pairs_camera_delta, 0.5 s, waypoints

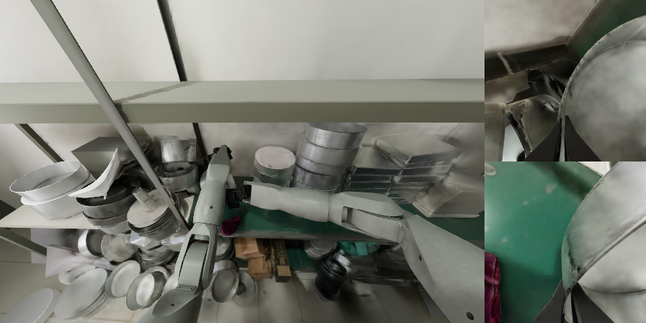R -97 232 767, -54 46 70, -20 -89 42, 6. L -179 33 827, -39 36 85, 51 85 -13, 3. Base. Camera 730, -1 -80 -60

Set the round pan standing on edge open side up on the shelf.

R: position x=+66 y=+15 z=+1 rotation rx=-2.1 ry=+10.9 rz=-26.1 grip=-6 | L: position x=+3 y=+70 z=+30 rotation rx=-2.7 ry=+11.7 rz=-26.5 grip=-3
